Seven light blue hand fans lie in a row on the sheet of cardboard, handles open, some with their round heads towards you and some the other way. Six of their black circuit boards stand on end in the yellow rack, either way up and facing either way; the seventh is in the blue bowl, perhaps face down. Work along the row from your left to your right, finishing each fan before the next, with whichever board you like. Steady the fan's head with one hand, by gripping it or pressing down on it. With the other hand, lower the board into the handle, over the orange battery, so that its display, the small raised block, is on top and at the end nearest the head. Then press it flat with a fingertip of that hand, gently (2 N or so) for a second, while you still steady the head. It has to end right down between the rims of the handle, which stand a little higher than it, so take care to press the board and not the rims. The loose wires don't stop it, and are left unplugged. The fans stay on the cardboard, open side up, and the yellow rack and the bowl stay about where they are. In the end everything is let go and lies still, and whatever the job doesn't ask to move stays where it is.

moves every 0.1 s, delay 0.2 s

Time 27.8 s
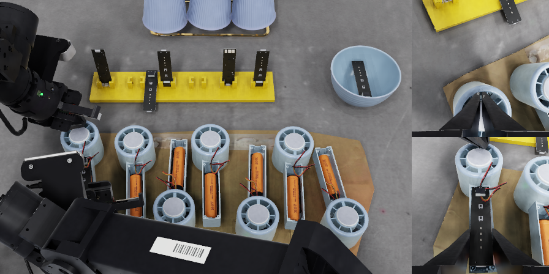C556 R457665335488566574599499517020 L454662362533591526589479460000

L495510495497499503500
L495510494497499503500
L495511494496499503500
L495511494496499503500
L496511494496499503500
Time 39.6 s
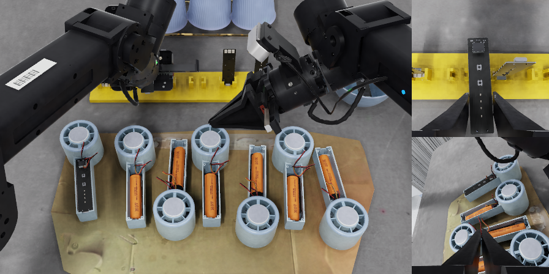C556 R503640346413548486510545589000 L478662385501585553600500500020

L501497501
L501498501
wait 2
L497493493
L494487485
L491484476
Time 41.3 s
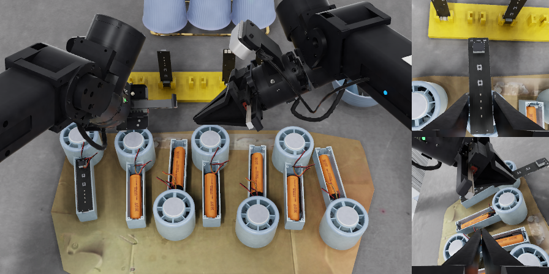C556 R494643350413548486510544589000 L472653355506587549600492501019

R480510509 L505501475497499495490
R475512512 L506504470496499495490
R470515510 L508503467496499494490
R476512507 L506502473496499495490
R482511507 L505505480496498495490
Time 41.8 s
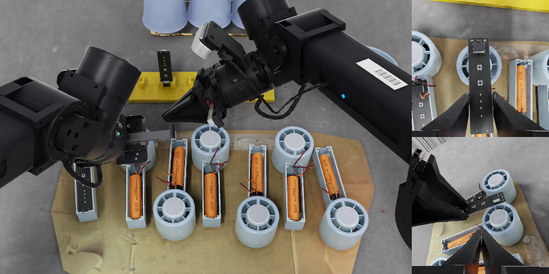C556 R484647353413548485509544589000 L474653342512588545599486502019

R486511507 L505507483496498496490
R488512505 L505508486496498496490
R489510503 L505505489497499496490
R491509503 L504504491498499496490
R492508503 L504503492498499497490
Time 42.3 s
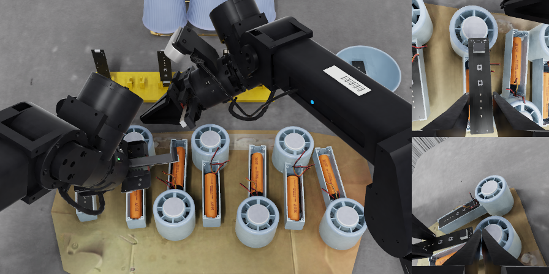C556 R478651356413548486510544589000 L475656335515590540598481505019

R493508503 L503503493498499497490
R493508503 L503504492498499497490
R492508503 L503504492498499497490
R494506502 L503502495
R497505500 L502500498
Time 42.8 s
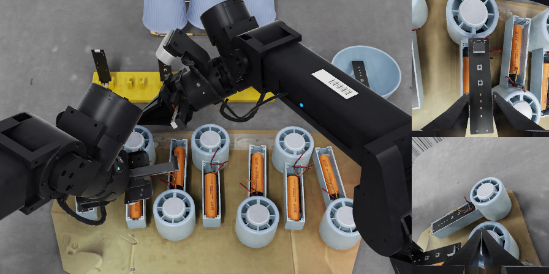C556 R475653357413548486510544589000 L476658332518591537597478507019

R499504500
R499504500
R499503500
R499503500
R499503500
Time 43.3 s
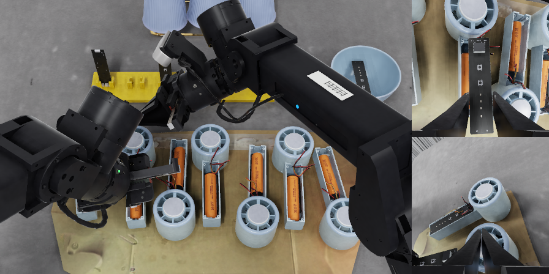C556 R474654357413548486510544589000 L477658331519591537597477507019

R499502500
hold
hold
hold
hold
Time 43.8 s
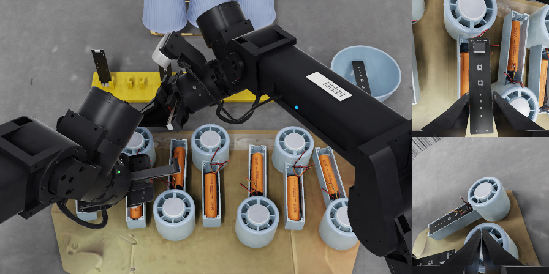C556 R474655357413548486510545589000 L477658331519591537597476507019

R497509500 L499505500502499499490
R495518500 L499511501504497497490
R496520500 L500511502503498497490
R499516501 L500507504
R501510503 L500505503
R502509503 L499507502
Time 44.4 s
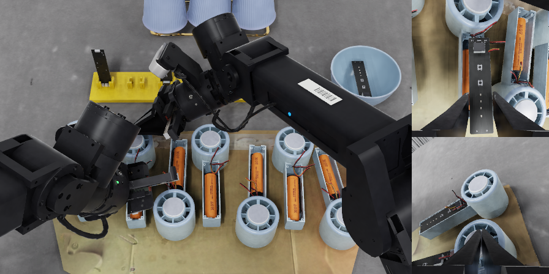C556 R473661357414548486510545589000 L477661331521589540596473508019

R503510503 L499506501
R504513503 L499504501
R504513502 L499502501
R504512502499502497500 L499502501
R504512502499502497500 L498502501
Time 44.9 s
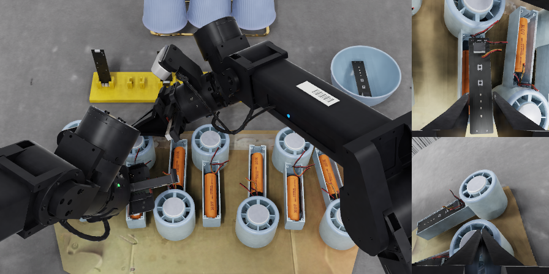C556 R472661358412545484507545589000 L477663331522589541596473508019

R504512502499502496500 L497501501
R504512502499502496500 L496501500
R504512502499502496500 L496501500
R504512502499502496500 L496501500
R504511502499502496500 L496500500
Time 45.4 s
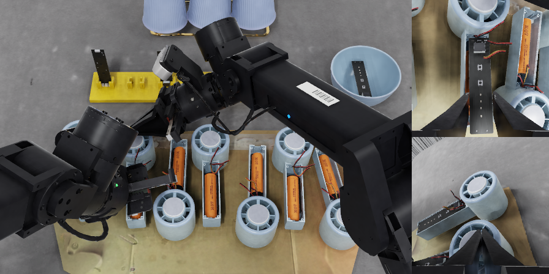C556 R472661358412544484507545589000 L476664331521589540596473509019

R504511502500502496500 L497500501
R504510502500502496500 L497500501
R503510502500502496500 L497501502
R503510502500502496500 L497501502
R504510502500502496500 L497502503
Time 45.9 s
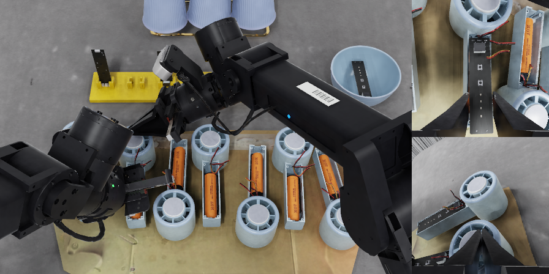C556 R472661358412544484507545589000 L475664331522589540596472508019

R503509502500502496500 L498502504
R503509502500502496500 L498502504500500506490
R503510502500502496500 L498501504500500510490
R503510502500502496500 L499501502501501513490
R503509502500502496500 L499501501501501514490
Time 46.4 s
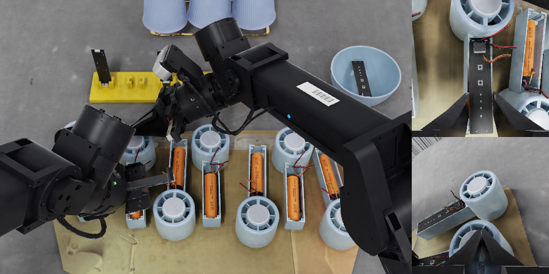C556 R472661358412544484507545589000 L475665333518590540597477508019

R503509502500502496500 L499501500502501513490
R503510502500502496500 L500501500502501512490
R503510502500502496500 L500501500502501509490
R503510502500502496500 L500500499503501506490
R503509502500502496500 L500500500502500503490
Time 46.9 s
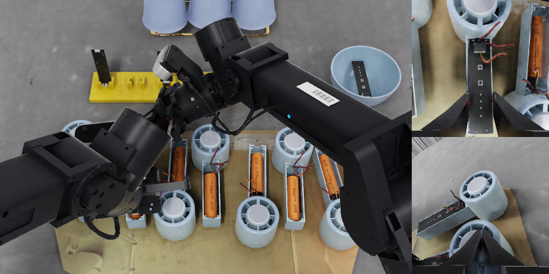C556 R472661358412544484507545589000 L476666332502591542600495506019

R503509502500502496500
R503510502500502496500
R504510502500502496500
R503510502500502496500
R503510502500502496500
R503509502500502496500
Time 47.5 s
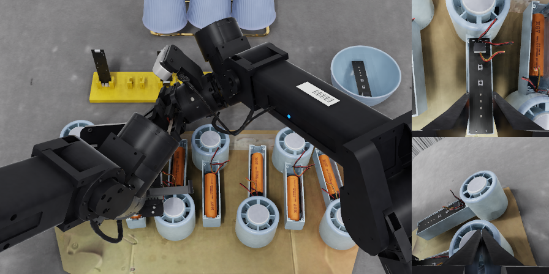C556 R472661358412544484507545589000 L476666332500590543600497506019

R503509502500502496500
R503510502500502496500
R503510502500502496500
R503510502500502496500
R503509502500502496500
R503509502500502496500
R503510502500502496500 L500500499500501500514
R503510502499502496500 L500499500500501500508
R503510502500502496500
R504510502500502496500
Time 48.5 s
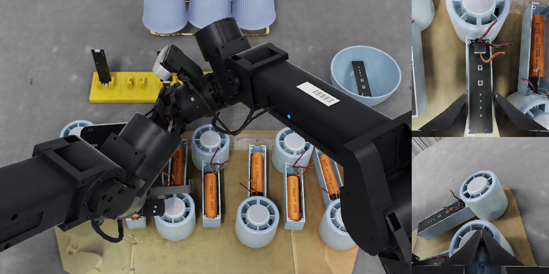C556 R472661358412544484507545589000 L476666333500590544600497506028

R503509502500502496500
R503510502500502496500
R503510502500502496500 L500496499
R503509502500502496500 L500492499
R503510502500502496500 L499493510500500500473
R503510502500502496500 L499498518499500500473
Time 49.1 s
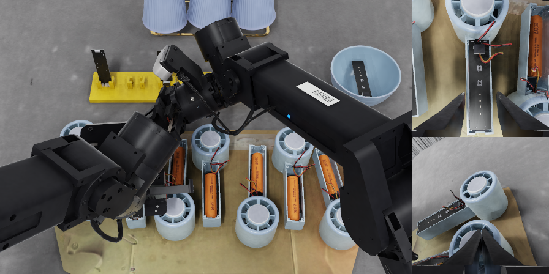C556 R472661358412544484507545589000 L476664333500590544600497505027

R503509502500502496500 L497502519499500501486
R504510502500502496500 L498503509
R503510502500502496500 L499503505
R503510502500502496500 L500504505
R503509502500502496500 L500507504
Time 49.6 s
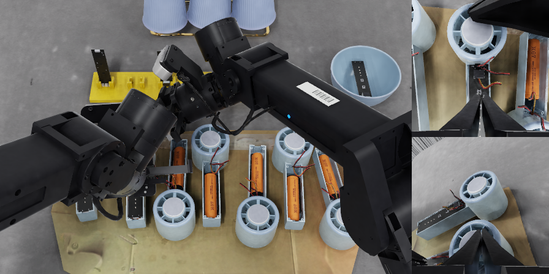C556 R472661358412544484507545589000 L476663339500590544600498505000

R503510502500502496500 L500509502
R504510502500502496500 L500507501
R504510502500502496500 L499508499
R503510502500502496500 L499509497
R503509502500502496500 L499510497
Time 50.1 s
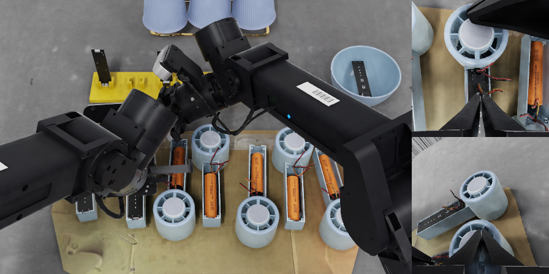C556 R472661358412544484507545589000 L476666340500590544600498505000

R503509502500502496500 L499509497
R503510503500502496500 L499511495
R503510502500502496500 L499510495
R503510502500502496500 L499510495
R503509503500502496500 L498509495497499500500
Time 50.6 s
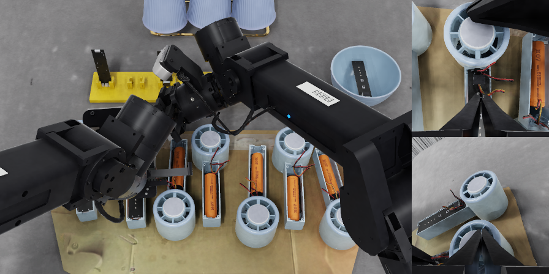C556 R472661358412544484507545589000 L476666340500589546600497505000

R503509503500502496500 L498509495497499500500
R503509502500502496500 L498510495497500501500
R503510502500502497500 L498510495497500501500
R503510503500502497500 L498509495497500501500
R503509503500502496500 L498509495497500501500
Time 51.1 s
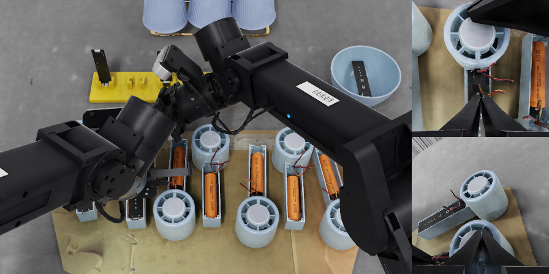C556 R472661358412544484507545589000 L476667340500589546600497505000

R503509503500502496500 L498509495497500501500
R503510503500503496500 L498509495497500501500
R503509503500502496500 L498509495497500501500
R503510503500502496500 L498509495497500501500
R503510502500502496500 L498508495497500501500
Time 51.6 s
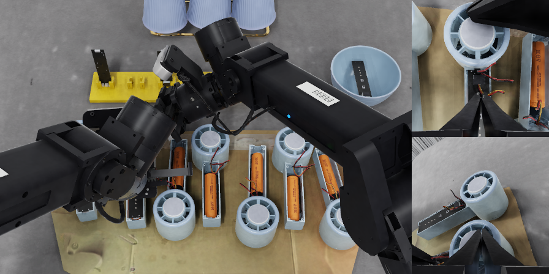C556 R472661358412544484507546589000 L476667340500589546600497505000

R503510503501502496500 L498509495497500501500
R503510503501502496500 L498509495497500501500
R503509503500502496500 L498509495497500501500
R503510503500503496500 L498508495497500501500
R503507502501502496500 L499497497497500501500
R503505502501502496500 L500485500497500501500
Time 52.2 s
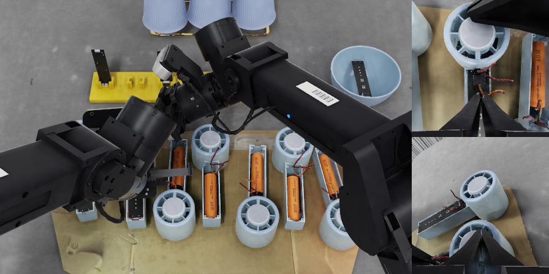C556 R472661358412544484506545589000 L476667340500589546600497505000

R502494500500502496500 L500479500
R501483499500502496500 L499476501
R501476499 L501479497505495502500
R499470498 L503481495511491504500
R502467499499505500539 L508486490515488506500
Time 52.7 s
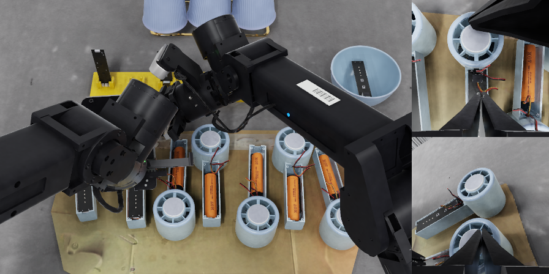C556 R474661358416552487514545588000 L476659339497588546600499508000

R505464500499510497539 L511489486517487506500
R514464505500514496528 L514491482517486505500
R521468508500514495509 L517491480518486505500
R527472511499513496500 L514494481516487505500
R530474511499511498500 L511494483514488504500
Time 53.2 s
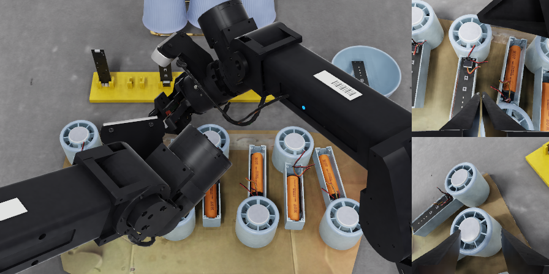C556 R482657360424565502538543582038 L484655331482576563597504522000

R527475508499509499500 L509493487513489503500
R525476507500507500500 L507494489512491503500
R526476507500507500500 L505495491511491503500
R528477509500507501500 L505495491511491504500
R515478506501504503500 L502496494508494503500
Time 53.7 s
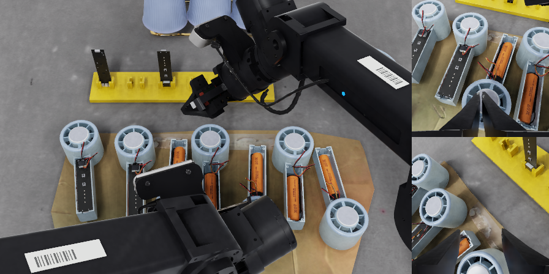C556 R499655366436576513560538570039 L490655324470562572593504536000

R514479506501504503500 L499498498509494503500
R518479506501504502500 L498499502510493503500
R526478510501506501500 L498501501511492504500
R516478508502504503500 L498499501509495503500
R515478508503504504500 L498496501505498502500
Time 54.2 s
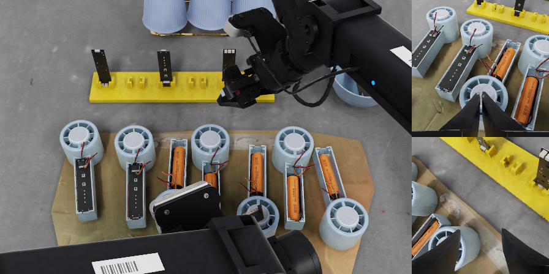C556 R515656371446582519572534560039 L491656323459551576589502546000

R517479508503504503500 L499495501503499501500
R525480511502506502500 L499496501
R515480508502504503500 L498497500
R513481509503503503500 L499496500
R516483510502504502500 L499497500
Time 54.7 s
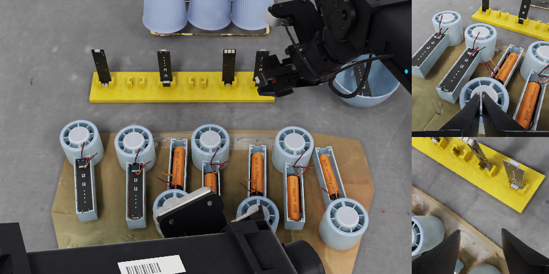C556 R529656375455586524582528551039 L491656323457548577588501548000

R524485513502507501500
R515486510502504503500
R513487510502504503500
R516488511503505502500
R525489514502508500500
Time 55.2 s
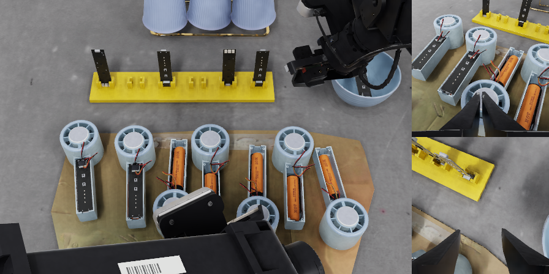C556 R542656378465590527588522541039 L491655323457547577588502548000

R514487512503505502500
R513490511502506502500
R515491513503507501500
R522493515502509500500
R512490511503506502500
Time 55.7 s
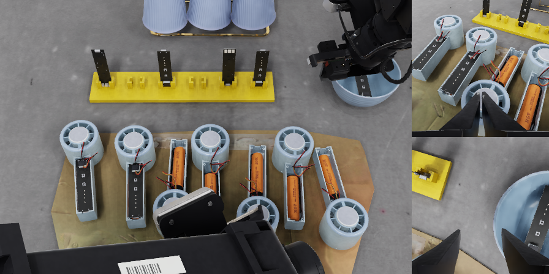C556 R558659383479593529596513526039 L491655323457547577588502548000

R507491510503506502500
R502492511503506501500
R505493511503506501500
R504492510503505502500
R499489509504503504500
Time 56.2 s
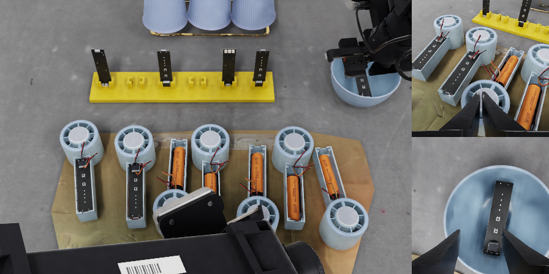C556 R566662386491595529599505515039 L491655323457547577588502548000

R495491508504504503500
R493492508504504503500
R492493509504504503500
R491492510504504503500
R492492511505504503500
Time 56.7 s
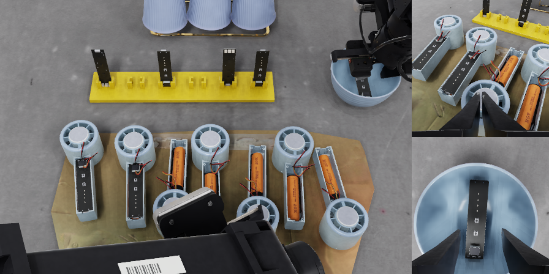C556 R571664387499596529600499506039 L491655323457547577588502548000

R492493509504504503500
R491491509504502504500
R488489507504500505500
R487487506504499506500
R487487506505498507500
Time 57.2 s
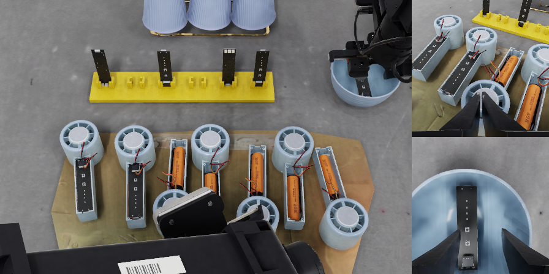C556 R572666388506596528600494499039 L491655323457547577588502548000

R487487506505498507500
R487486507505498507500
R489486506505499506500
R493491503503499504500
R496496502
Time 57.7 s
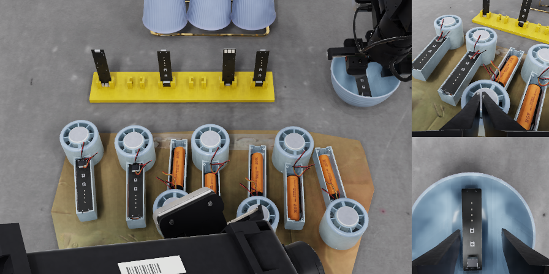C556 R570664390502595532600498499039 L491655323457547577588502548000

R498500500
hold
hold
hold
hold
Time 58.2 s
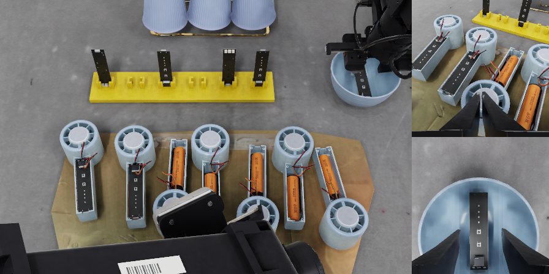C556 R569663390501595532600499500039 L491655323457547577588502548000

R499507504
R499514507502500501500
R499518508
R499517507502500501500
R500510506
R501507503
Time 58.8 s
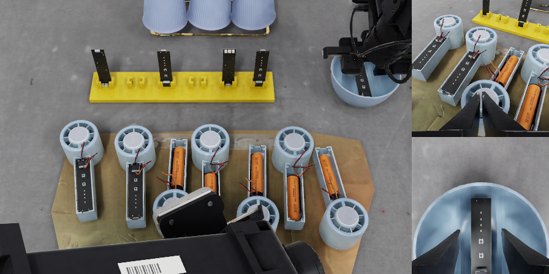C556 R569668392500594535600500500039 L491655323457547577588502548000

R501504502500501500471
R501504500500501500471
R501504500499500500483
R501504500499500500491
R501504499499500500491
